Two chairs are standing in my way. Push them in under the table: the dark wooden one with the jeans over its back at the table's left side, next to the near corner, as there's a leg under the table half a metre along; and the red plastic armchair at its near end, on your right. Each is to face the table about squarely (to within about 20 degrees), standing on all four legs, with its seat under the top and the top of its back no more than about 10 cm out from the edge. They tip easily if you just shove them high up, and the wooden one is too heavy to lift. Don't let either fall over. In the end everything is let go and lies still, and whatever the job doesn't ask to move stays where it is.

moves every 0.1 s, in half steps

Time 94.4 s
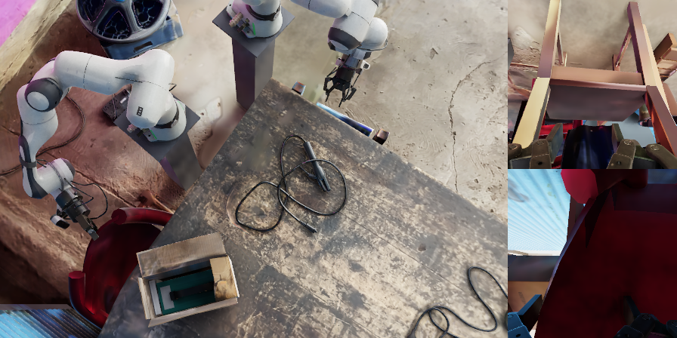C576 R352999305563499422500600498088e330922422 L576999462469562428592500461057e573921481

R622554565516478513500e499478502
R630564567519476515500e498478499
R638560565518474512500
R619554566517478511500
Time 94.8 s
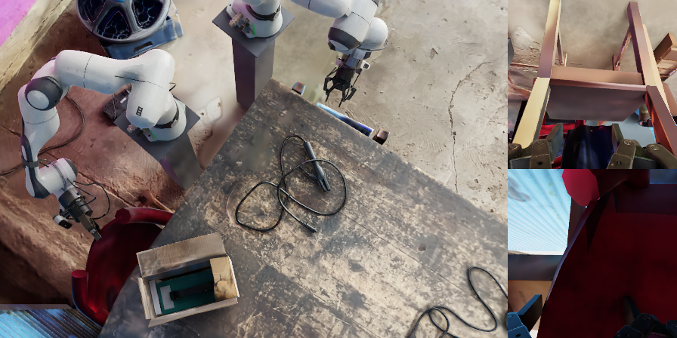C576 R354999305563498422500600498088e330922423 L576999462469562428592500461057e573921481

R619560566517476514500e498476495
R621556563517476514500
R612554562517478514500
R603554562516480513500
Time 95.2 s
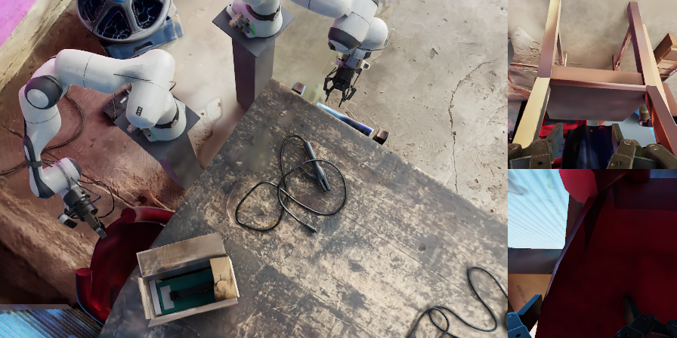C576 R359999307564499423500600498088e330922424 L576999462469562428592500461057e573921481

R606560568517480514500e498480499
R616556571517480514500
R621564574519478515500e497480501
R625562572519478515500e498480499
